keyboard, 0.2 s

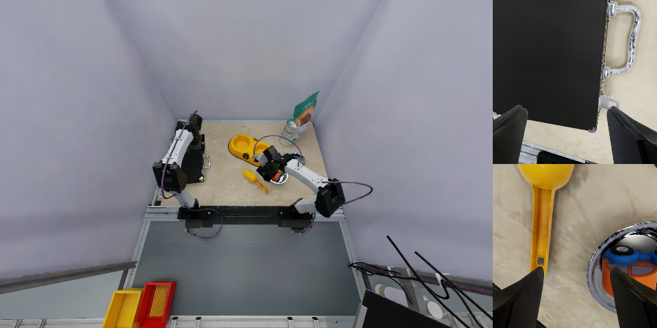R 135 854 383, -32 92 20, 60 4 80, 58. L -315 773 514, -29 91 29, 96 26 13, 67. Camera 959, 0 88 48, 100 0 0

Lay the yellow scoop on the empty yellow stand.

R> a21 f2 s11 i1 e1 j1 x1 L> x1
